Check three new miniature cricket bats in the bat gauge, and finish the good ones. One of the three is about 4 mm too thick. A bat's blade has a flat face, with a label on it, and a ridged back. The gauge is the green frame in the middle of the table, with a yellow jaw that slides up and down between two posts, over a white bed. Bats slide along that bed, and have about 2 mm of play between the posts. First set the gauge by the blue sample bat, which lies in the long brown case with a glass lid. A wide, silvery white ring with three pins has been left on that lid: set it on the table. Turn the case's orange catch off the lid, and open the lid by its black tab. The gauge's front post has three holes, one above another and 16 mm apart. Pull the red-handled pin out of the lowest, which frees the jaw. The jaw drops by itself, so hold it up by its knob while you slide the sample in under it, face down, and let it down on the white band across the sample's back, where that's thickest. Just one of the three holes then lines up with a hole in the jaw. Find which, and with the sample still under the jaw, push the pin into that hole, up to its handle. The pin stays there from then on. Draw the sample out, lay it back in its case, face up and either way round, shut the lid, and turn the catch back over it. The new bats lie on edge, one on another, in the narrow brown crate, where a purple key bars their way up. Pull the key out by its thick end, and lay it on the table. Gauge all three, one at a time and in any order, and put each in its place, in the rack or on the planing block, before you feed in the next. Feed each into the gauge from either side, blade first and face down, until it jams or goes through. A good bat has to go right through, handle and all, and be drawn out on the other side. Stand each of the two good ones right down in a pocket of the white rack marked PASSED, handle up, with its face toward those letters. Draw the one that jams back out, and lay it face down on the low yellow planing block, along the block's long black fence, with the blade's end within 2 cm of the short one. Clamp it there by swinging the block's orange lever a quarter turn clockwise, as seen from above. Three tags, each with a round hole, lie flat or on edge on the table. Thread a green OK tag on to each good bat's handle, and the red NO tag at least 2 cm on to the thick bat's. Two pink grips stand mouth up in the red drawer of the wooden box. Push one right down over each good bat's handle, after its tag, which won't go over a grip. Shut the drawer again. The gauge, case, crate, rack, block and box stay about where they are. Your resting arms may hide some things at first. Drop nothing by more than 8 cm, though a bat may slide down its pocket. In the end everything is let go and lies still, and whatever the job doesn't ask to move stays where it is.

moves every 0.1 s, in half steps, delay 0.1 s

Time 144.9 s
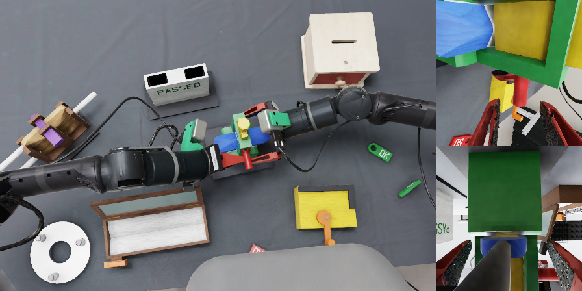C577 R514702300411542481520498402093 L510688285580558516556418513033

R514494505
R512494505
R512494505
R510494503
R510494503
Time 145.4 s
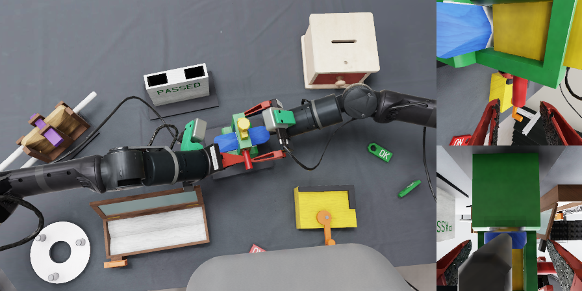C577 R516701301411542481520498402093 L510688285580558516556418512033

R510494503
R510496505
R510496505
R508496505
R510496505
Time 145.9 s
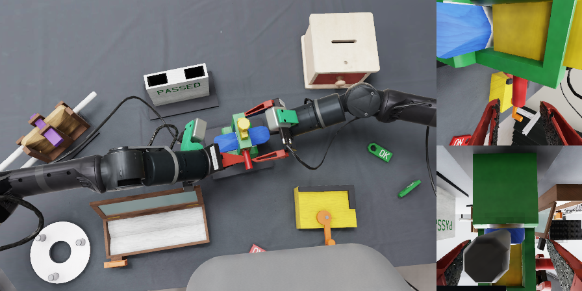C577 R517700301411542481520498402093 L510688285580558516556418512033

R510496505
R510496503
R508496503
R508496503
R508496505
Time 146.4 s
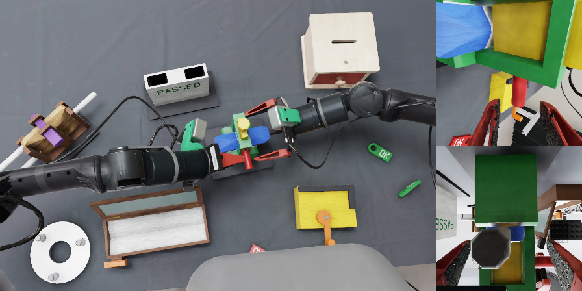C577 R518700301411542481520498402093 L510688285580558516556418512033

R508496505
R508496505
R506498505
R506498503
R504498502
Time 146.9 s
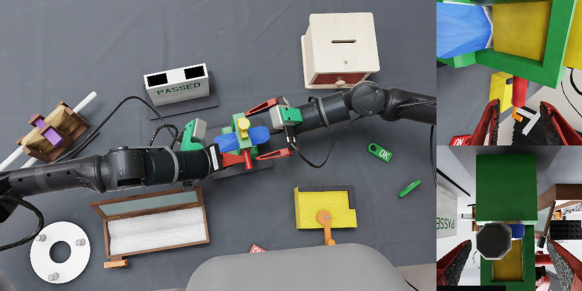C577 R519699302411542481520498402093 L510688285580558516556418512033

R504498502
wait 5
R533506511500498496500
R604512532503498488500
R664512547505500484500
R654506546503504488500
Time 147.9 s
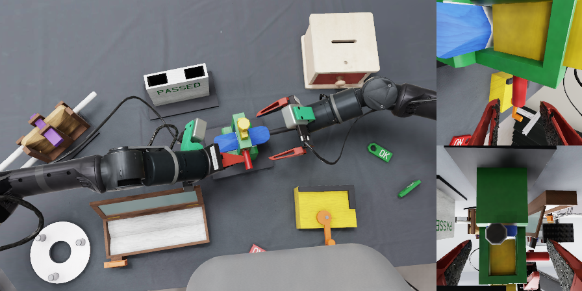C577 R530700303414546477525499403093 L510688285580558516556418512033

R582502528501506494500
R519502508
R494500497
R494500497
R496500500
